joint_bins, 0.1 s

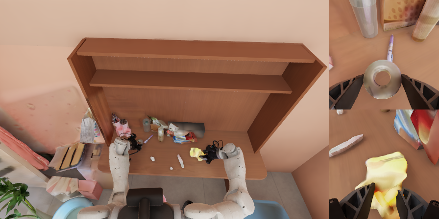R joints -61 -37 67 -61 13 6 73, 478 -346 31, 32 62 -72, 89 -46 0, 26. L joints 64 -98 -98 -85 59 48 -69, 571 118 56, 56 -37 -74, -55 -84 0, 57. Camera -119 -59 1170, 68 -2 -73, -2 -100 1

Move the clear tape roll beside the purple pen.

128 128 128 128 128 128 128 0 120 127 124 140 127 128 137 141
